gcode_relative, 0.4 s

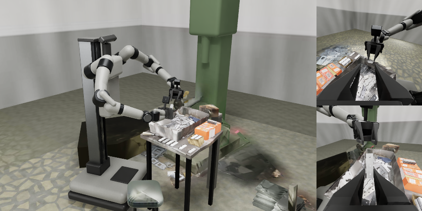R 443 -9 168, 3 99 -16, 100 -3 -1, 22. L 447 68 222, 14 -96 -23, -98 -16 8, 36. Camera 985 -1639 832, -34 88 -34, 93 36 0

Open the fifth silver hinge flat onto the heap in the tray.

T1 G91 G1 X-0.1 Y-0.2 Z0.6 A0.0 B0.0 C0.0 S14.7
T2 G91 G1 X-0.5 Y-1.0 Z0.3 A-0.1 B-0.1 C-0.2 S36.2
